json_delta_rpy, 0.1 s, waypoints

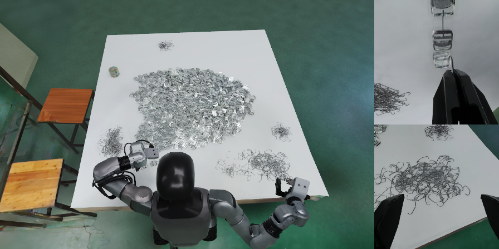R 81 -442 167, 78 -25 -58, -34 -94 -4, 82. L 208 205 68, -7 12 -99, -96 -26 3, 1. Camera -121 -19 1038, 49 -1 -87, -2 -100 0

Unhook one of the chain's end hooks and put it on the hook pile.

{"right": {"position": {"x": 0.1, "y": -0.1, "z": 0.4}, "rotation": {"roll": -0.1, "pitch": -0.2, "yaw": 0.5}}, "left": {"position": {"x": 6.0, "y": -76.0, "z": 7.7}, "rotation": {"roll": -10.6, "pitch": -8.8, "yaw": -8.9}, "grip": 0.00}}
